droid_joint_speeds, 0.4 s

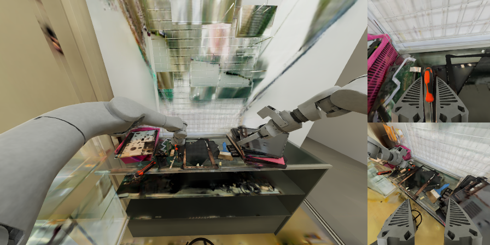R joints -32 -83 8 -114 62 -73 40, 553 -318 231, 50 40 -77, 61 -79 -1, 119. L joints -50 7 135 -63 -154 12 44, 777 98 32, 60 15 -78, 6 -99 -15, 41. Base. Camera 52 26 572, 91 1 -41, 0 -100 -2

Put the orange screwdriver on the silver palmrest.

[0.00, 0.00, 0.00, 0.00, 0.00, 0.00, 0.00, 0.01, 0.02, 0.00, 0.01, 0.02, 0.01, -0.01, -0.01, 0.65, 0.000, 0.000, 0.000]
